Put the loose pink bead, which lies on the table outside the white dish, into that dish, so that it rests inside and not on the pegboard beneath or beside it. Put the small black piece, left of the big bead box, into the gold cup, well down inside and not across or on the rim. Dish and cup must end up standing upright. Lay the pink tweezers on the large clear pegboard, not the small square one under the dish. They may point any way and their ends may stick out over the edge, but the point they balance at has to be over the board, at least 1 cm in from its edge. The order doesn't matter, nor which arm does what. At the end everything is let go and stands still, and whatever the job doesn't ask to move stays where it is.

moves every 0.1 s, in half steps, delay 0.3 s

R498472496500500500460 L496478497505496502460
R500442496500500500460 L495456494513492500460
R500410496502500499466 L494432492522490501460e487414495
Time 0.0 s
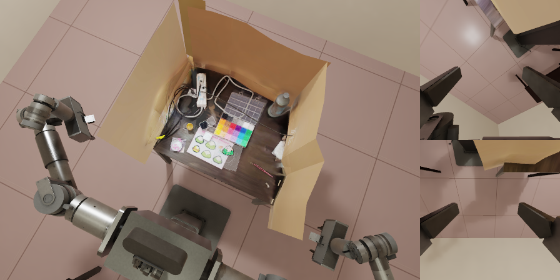C576 R599772221502600500542499591080e627694147 L376769329503600500539499408080e323750335

R499388494504500498486 L491414491525488501471e487392491
R496374495 L491396491530484503487
R493368494 L499386489535484503500
R481368507 L528388493535486503500
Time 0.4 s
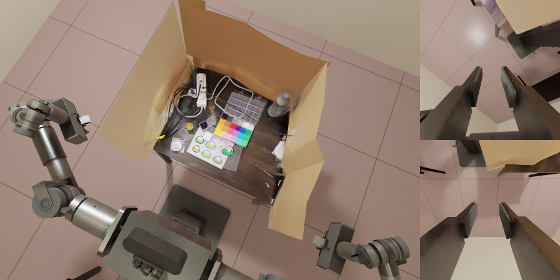C576 R599758218501600499542501591027e624690146 L374759326499600508544508410018e323737336

R469368515 L551396496534486502500e550356479
R446388536501502497500 L575414500535486503500e562360473
R425410557 L588428505536484505500
R412442572497504495500 L599444509532486507500
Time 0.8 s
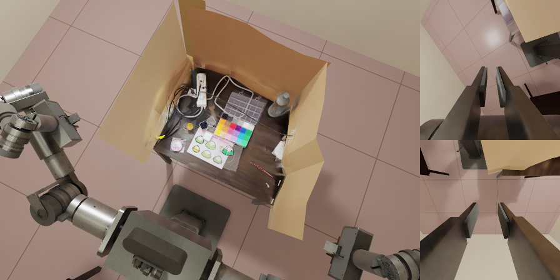C576 R596731218500600500543500590025e617680148 L376738324493595529554528421011e330712335

R402466582497508493500 L604454510532486507500e603398465
R402490588497506493500 L608466509532486507500e603404456
R407506593497506493500 L606470510534484506500
R421532595497506493500 L606492514532486507500
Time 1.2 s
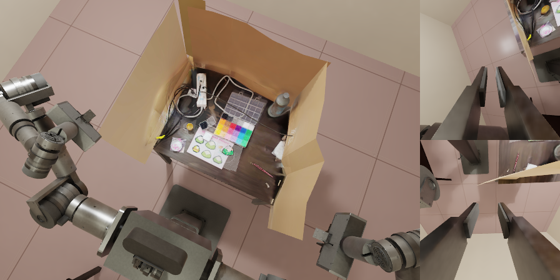C576 R582715228501600500545500589025e607667160 L392725326485587547561545435011e345690332

R431554597497506495500 L609512515530486508500
R451576589496506495500e475506607 L583550516530486508500e612474465
R471594584496506495500e490520604 L560582518530486508500e604492473
R483598577496506497500 L533586518530486508500
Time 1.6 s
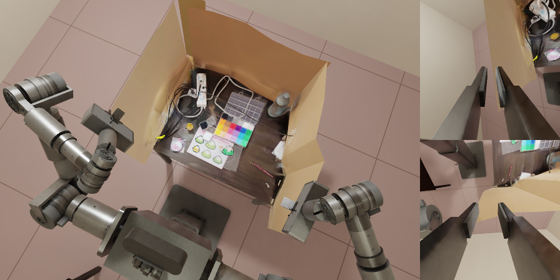C576 R561718250506600498551499586025e593657183 L417721330473571565566563459011e373674323

R492596568496506495500 L520590515526488508500
R495578551496506495500 L512576512520492506500
R494560538 L511562508516494506500
R497530521 L508532503508498503500
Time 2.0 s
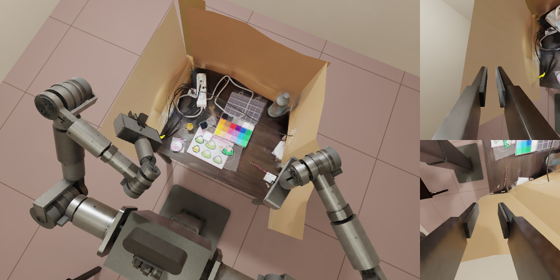C576 R555737268508600496556499583025e589659202 L428737334461554575567572483011e395673319

R498506505 L504508498
hold
hold
L504498498
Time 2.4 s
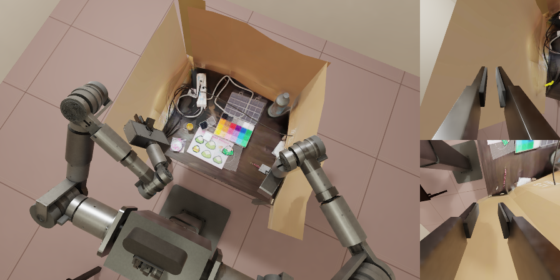C576 R555747274509599493558500582025e588663212 L429747336456545577565576492011e407678319

L504498498
hold
L503500501e500500500
L508508503498502501500e502500499
L513518505493504503500e505500497
L520526506491508504500e505500497
L526534508489510505500e510502498
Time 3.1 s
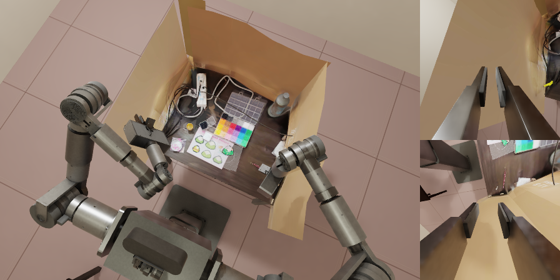C576 R555747274509599494558500582025e588663212 L430748336457546578565575492011e407678319

L533542509486512507500e512504497
L539548513486514507500e515504495
L544554514484518508500e517504494
L550558516483522510500e519504493
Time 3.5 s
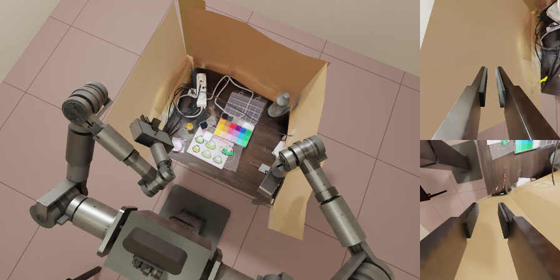C576 R555747274509599494558500582025e588663212 L435754337461551576562576481011e408678318

L556560520483526510500e521506492
L562564524482530513500e521506492
L563564526483532515500e524508491
L566566528484536514500e524508491
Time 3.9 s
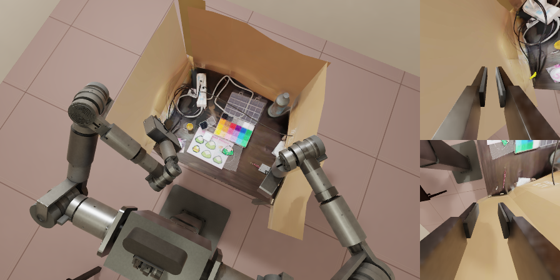C576 R555747274509599494558500582025e588663212 L446767341469559575552576461011e412679317

L569566529485540516500e524508491
L570566531486542518500e526510490
L571566533488546517500e526510490
L568564532490552520500e526512490
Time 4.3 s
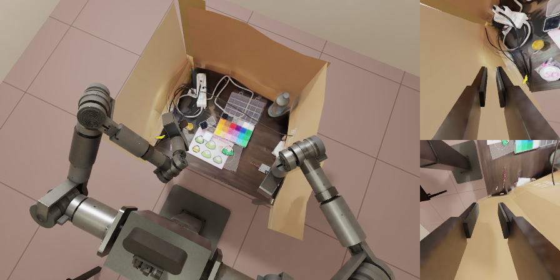C576 R555747274509599494558500582025e588663212 L461781346483567572530573439011e417681315

L567562530491554522500e526512490
L565560529493556523500e528514489
L559560527497560526500e529516491
L552558526498562528500e528516489
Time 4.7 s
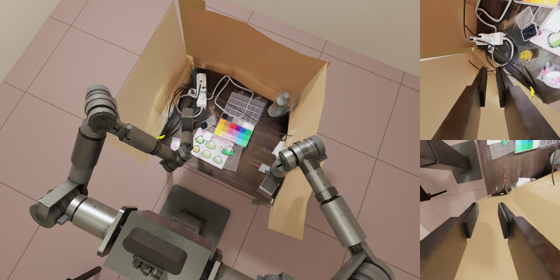C576 R555747274509599494558500582025e588663212 L478796353501573568493568427011e423683313

L543558522498562528500e526516490
L537554518499564527500e526516490
L528554513500566529500e526516490
L516554510501564530500e526518490
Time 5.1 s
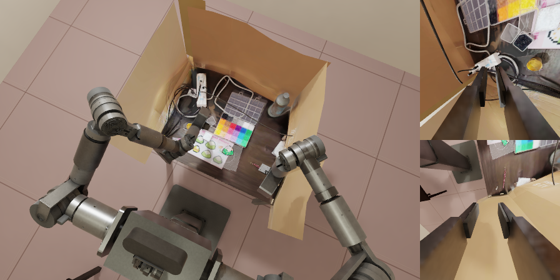C576 R555747274509599494558500582025e588663212 L491809358517578560447559439011e428687311

L505552506502564532500e524518491
L496550502501566530500e523518492
L487546500498564529500e523516492
L473542499499562531500e520516491
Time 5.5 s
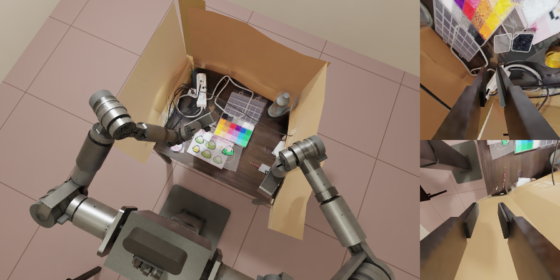C576 R555747274509599494558500582025e588663212 L497820359527583549416545471011e433689309

L467540496498560529500e521516492
L458536495498558528500e519516493
L453532494495554527500e516516492
L447526492494552525500e516516492
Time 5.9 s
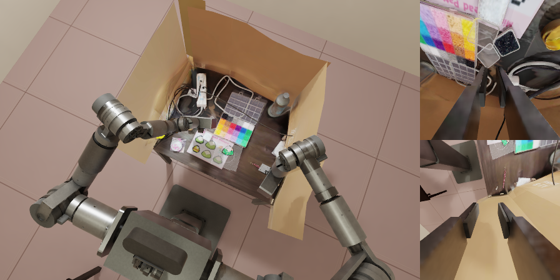C576 R555747274509599494558500582025e588663212 L494831358528591532405521524011e438693307

L443520496494548525500e514514493
L442516494493542523500e513514494
L444512493492540519500e511512495
L446508493491536518500e511510495
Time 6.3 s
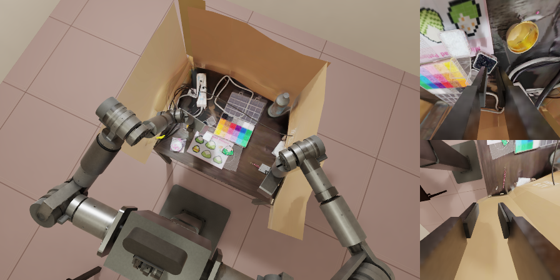C576 R555747274509599494558500582025e588663212 L484838355520597517421505561011e442697306

L449504495492532517500e509510496
L456500496493526514500e507508497
L463498497494520512500e507506497
L471498498495516509500e505506497
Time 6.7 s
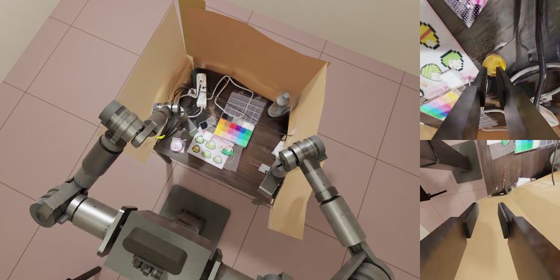C576 R555747274509599494558500582025e588663212 L472840353509599506443500582011e444699305

L479498499496512506500e504504498
L488500499497506504500e502502499
L496500500e500500500
hold
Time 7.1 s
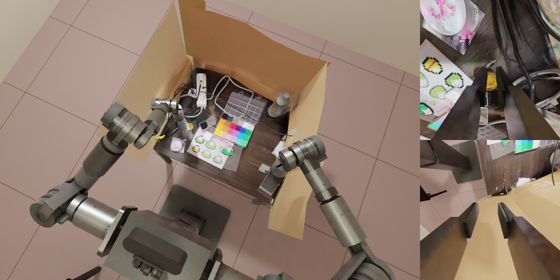C576 R555747274509599494558500582025e588663212 L464840352501600501456500590011e445700304

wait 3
L502518499
L504536500
L504544498e486522535
L501544497e479520541
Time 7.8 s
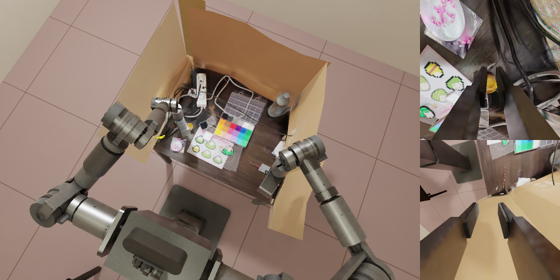C576 R555747274509599494558500582025e588663212 L463840352500600500457500590011e445701305

L503532496
L500524496
L501512497
L499504498e487498515
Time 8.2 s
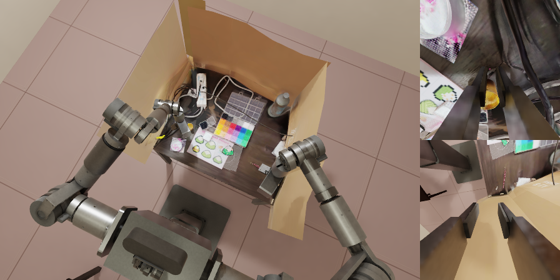C576 R555747274509599494558500582025e588663212 L463848352499600500458500591011e444706310

Le486496513
hold
hold
hold
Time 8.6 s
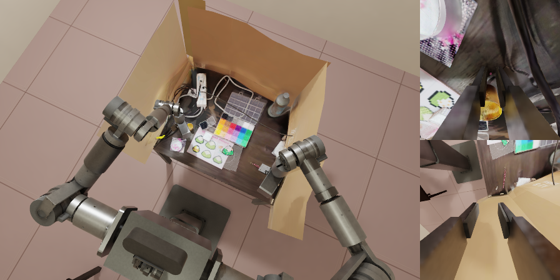C576 R555747274509599494558500582025e588663212 L463851352499600500458500591011e443707312

L507506501
L510510502
L505510502
L502508499e480502523
L499506498e480498523
